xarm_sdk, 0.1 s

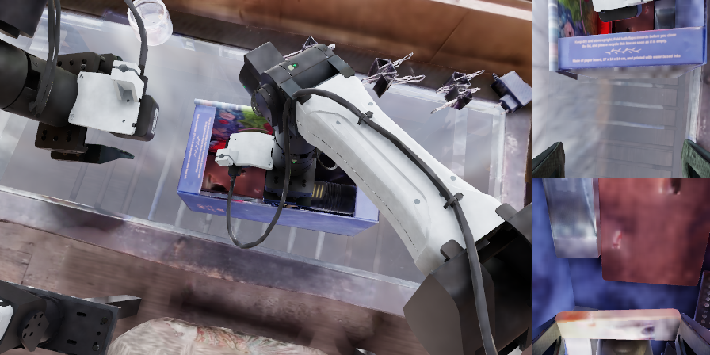R 281 -12 56, -20 -2 -98, 98 8 -20, 70. L 273 199 201, 18 -41 -90, -98 -8 -16, 71. Camera 124 4 625, 28 3 -96, 21 -98 3
right.set_servo_cartesian([280.8, -11.8, 55.8, -168.5, 0.4, 95.0])
right.set_gripper_position(606)
left.set_servo_cartesian([272.6, 199.4, 200.9, -169.7, -24.5, -89.7])
left.set_gripper_position(613)

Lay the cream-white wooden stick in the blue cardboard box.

right.set_servo_cartesian([282.1, -14.8, 28.1, -168.0, 0.0, 94.8])
right.set_gripper_position(557)
left.set_servo_cartesian([272.8, 199.4, 201.0, -169.7, -24.5, -89.7])
left.set_gripper_position(611)
